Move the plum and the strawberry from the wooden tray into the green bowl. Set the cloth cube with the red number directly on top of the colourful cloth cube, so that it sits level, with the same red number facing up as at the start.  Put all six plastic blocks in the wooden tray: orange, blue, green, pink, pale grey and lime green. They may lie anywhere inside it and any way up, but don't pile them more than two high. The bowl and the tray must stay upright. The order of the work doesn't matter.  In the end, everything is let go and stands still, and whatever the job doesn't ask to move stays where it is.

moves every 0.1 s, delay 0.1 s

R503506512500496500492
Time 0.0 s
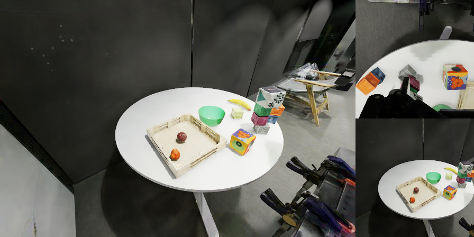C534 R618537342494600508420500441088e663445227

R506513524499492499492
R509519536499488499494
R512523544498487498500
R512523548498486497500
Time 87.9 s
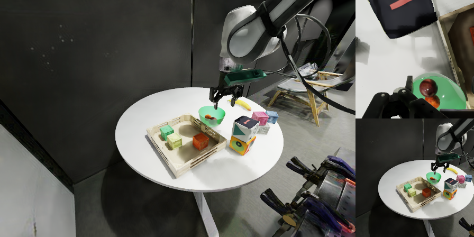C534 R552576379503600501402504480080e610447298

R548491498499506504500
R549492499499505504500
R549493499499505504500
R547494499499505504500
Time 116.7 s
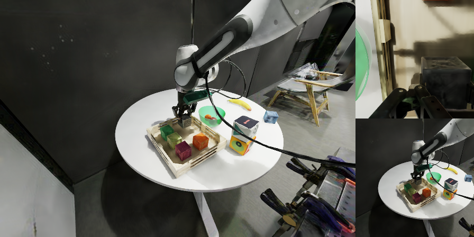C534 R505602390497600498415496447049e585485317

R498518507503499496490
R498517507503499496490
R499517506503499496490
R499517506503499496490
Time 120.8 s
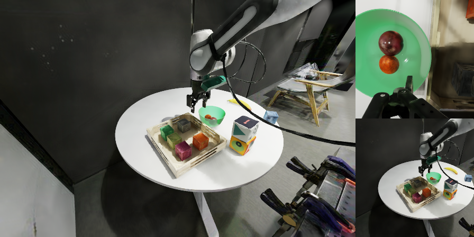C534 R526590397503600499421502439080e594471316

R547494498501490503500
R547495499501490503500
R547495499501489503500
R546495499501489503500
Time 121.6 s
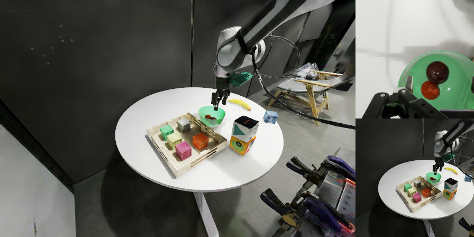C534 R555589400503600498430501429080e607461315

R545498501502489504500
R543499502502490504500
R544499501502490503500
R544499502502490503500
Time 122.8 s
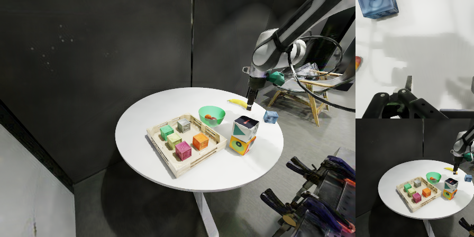C534 R598592404502600497446499416080e624455316

R543502506503490503500
R542503506503490503500
R542503506503490503500
R542504506503490503500
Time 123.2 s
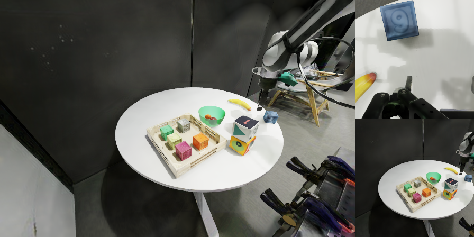C534 R612594406502600497452499412080e629454317

R536504506503491502500
R532505506503491502500
R527505507503492502500
R523506507503492502500
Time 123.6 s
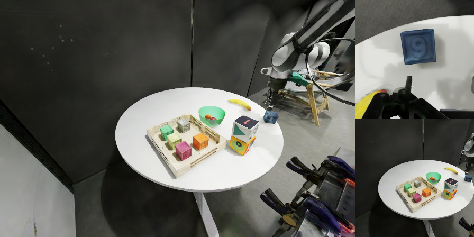C534 R624595407502600497458498409080e634454318

R519506507503493502500
R516507507503494502500
R512508508503494502500
R508507508503495502500
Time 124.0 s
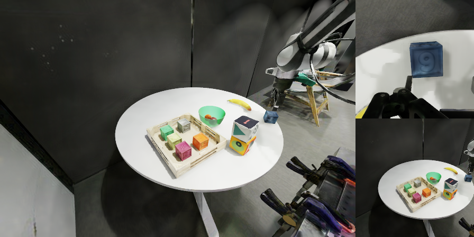C534 R630595407502600497461498408080e636455319

R506507508503495502500
R506507508504496502500
R506507509504496502500
R507508509503497502500
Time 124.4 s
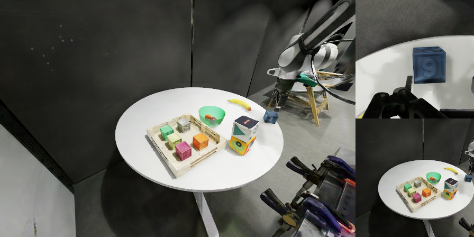C534 R633596407502600497463498407080e637455319

R506509508503497502500
R504507508503497502500
R502506509503497502500
R500504509503497502500
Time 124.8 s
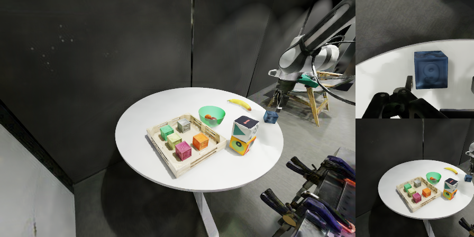C534 R635598407502600497463498407080e638456320

R499504509504497502500
R499504509504497502500
R499504509503497502500
R500504506502498502500
R500503505
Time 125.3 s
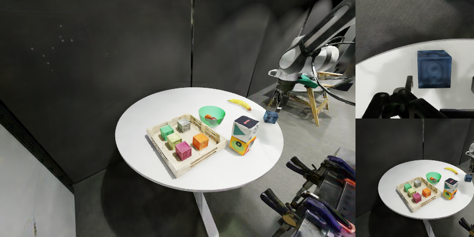C534 R635598408501600499464499407080e638456320

R499501504
R498500503
R497499502
R498499501
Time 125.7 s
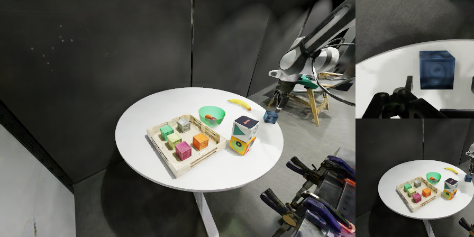C534 R635599409500600500465500406080e639457321

hold
hold
hold
hold
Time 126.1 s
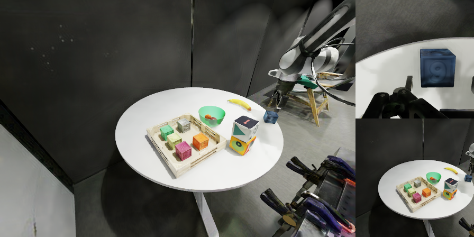C534 R635599409500600500465500406080e639457321

R500511499500499500500
R501519499
R501524500500498500500
R501525501
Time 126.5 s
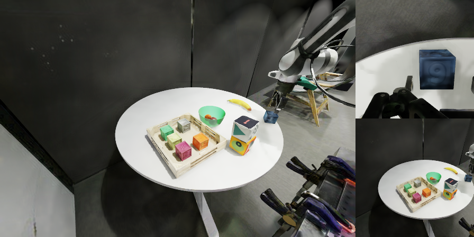C534 R634601409500600499466499406080e639458322

R501522502
R501517503
R501511503
R501509503
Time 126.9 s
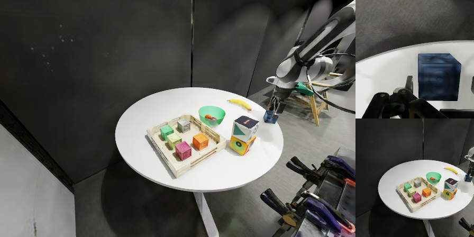C534 R634608408499600499467499406080e639461325

R501508503
R501508502
R501509502
R501509502
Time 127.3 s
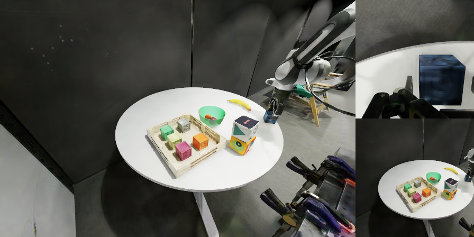C534 R634610409499600499467499406080e639463327

R501506502
R501504502
R501501502
R501500502
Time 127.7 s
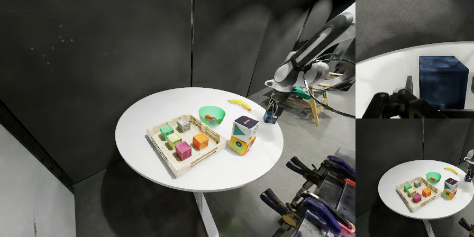C534 R634612409499600499467499406080e639464328

R502499501
hold
hold
hold
hold
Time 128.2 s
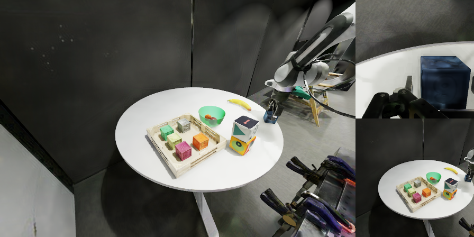C534 R635612409499600499467499406080e639464328

hold
hold
R500500499500500499460
R500499499500500499460
R500498499500500499460
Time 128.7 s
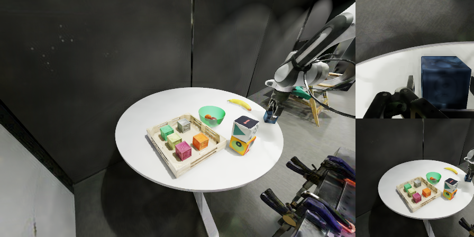C534 R635612409499600500467499406072e639464328

R500498499500500499460
R500497499500500499460
R500498498500500499460
R496485497500500499460
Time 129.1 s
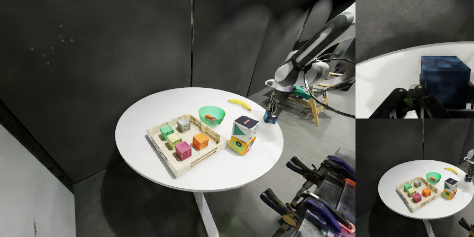C534 R635612410499600500467500406049e639464327

R492472496500500499460
R474461491500504499490
R456452484499508499490
R447454477498510499490
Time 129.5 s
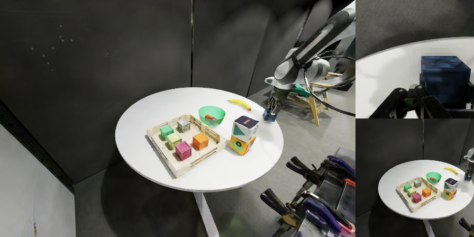C534 R632608411499600502466501406049e638462326

R445459474498510499490
R451465473497511499490
R457470473497511499490
R460473475497511499490
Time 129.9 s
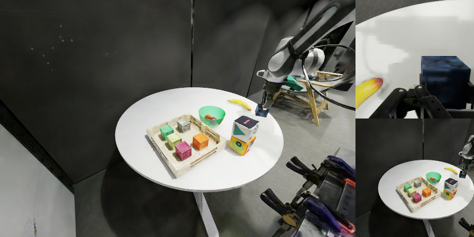C534 R615598407499600502460501409049e631456319

R460474476498511499490
R459475476498511499490
R458475476498511499490
R458476476498511499490
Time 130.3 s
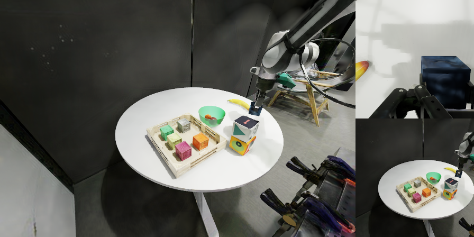C534 R602592403499600502452501412049e627453315

R458476477497511499490
R457477477497510499490
R457478478498510499490
R456479479498511499490
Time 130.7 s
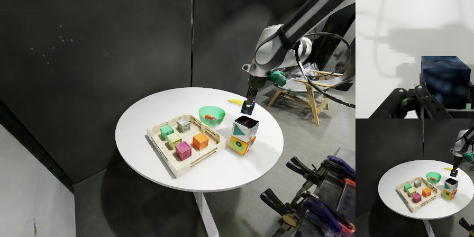C534 R589588399499600502446501416049e623450311

R456480480498511499490
R456480481498511499490
R455481482498511498490
R455482483498510498490
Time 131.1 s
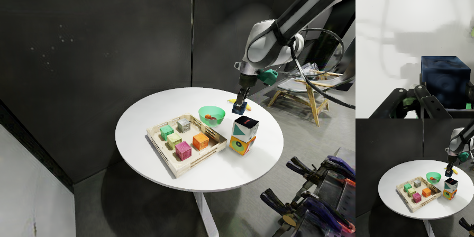C534 R575584394498600502440500420049e619449308

R455483483498510498490
R455485484498510498490
R455487485498511498490
R455490485498511498490
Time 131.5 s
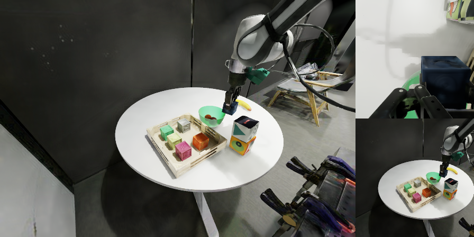C534 R561581390498600502434500425049e615449306

R454494486498511497490
R453498487498510497490
R453500488498510497490
R453504489498510497490
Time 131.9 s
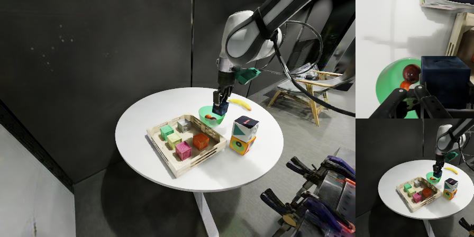C534 R547579385497600501428499431049e610450305

R453507490498511497490
R453509490499511497490
R454515491499510497490
R456520491499510496490
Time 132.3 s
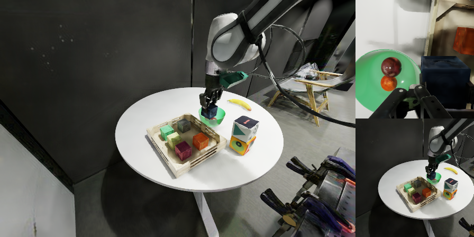C534 R533580381497600501423498437049e604454305

R458523492499510496490
R464530494499509496490
R469536496499508496490
R474538498500507496490
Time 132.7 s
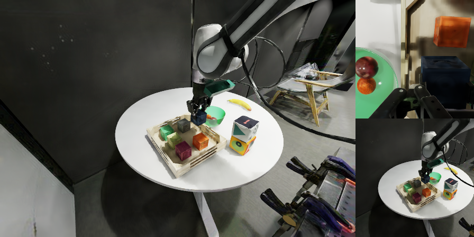C534 R521587377497600500419497442049e597461307

R481539502500505497490
R486536504501504497490
R490532506502503497490
R493520506502503498490
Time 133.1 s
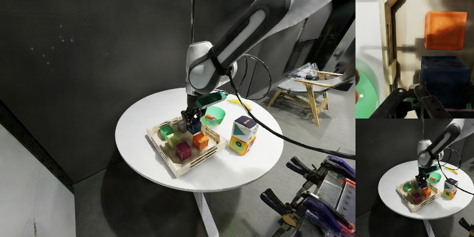C534 R516599375498600498417497444049e591468310

R495516506502503498490
R496512505502502498490
R496511505502502498490
R497509504502502498490
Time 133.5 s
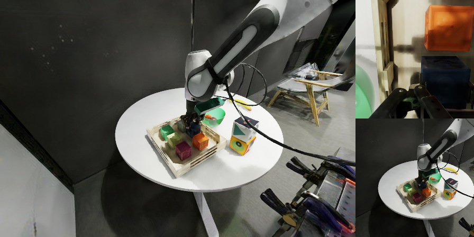C534 R515604376498600498417497445049e589472312

R497510504502502498490
R497510504502502498490
R497510504502502498490
R497509504502502498490
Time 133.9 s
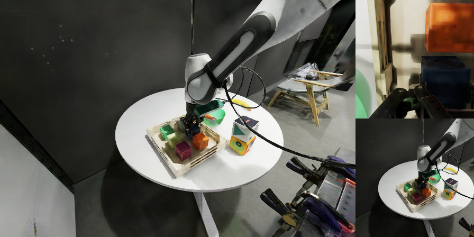C534 R515607376498600498417497445049e589474313

R498509503502502498490
R498506503502502498490
R498504503502502497490
R497502503502502497490
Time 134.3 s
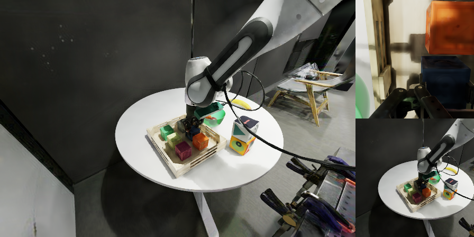C534 R515610376498600498417497445049e588475313

R497501504502502497490
R498500503502502497490
R499500503502502497490
R499500501501502498490
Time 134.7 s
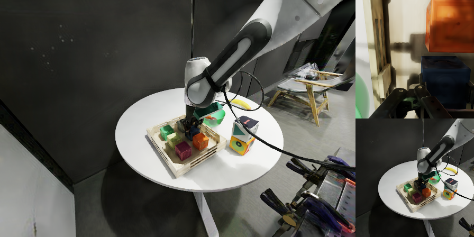C534 R515610376498600499416498445049e588476313

hold
hold
hold
R502500500
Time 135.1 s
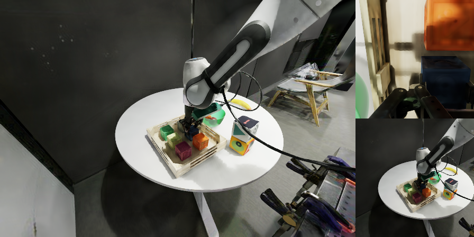C534 R514610377500600500416500446049e587476313

hold
hold
hold
hold
R500499500500500500531
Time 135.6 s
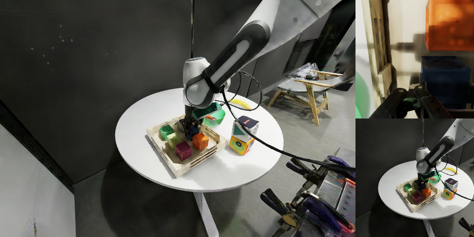C534 R515610377500600500416500446049e587476313

R500499500500500500531
R500498500500500500531
R500497500500500500523
R500484499500500500514
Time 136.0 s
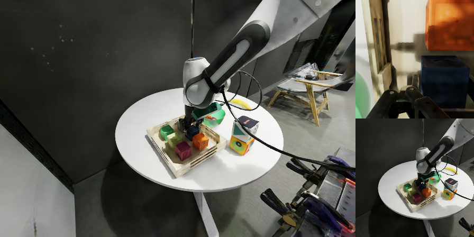C534 R514610377500600500416500446070e587476313

R500471499
R501451498
R502434497
R503430496
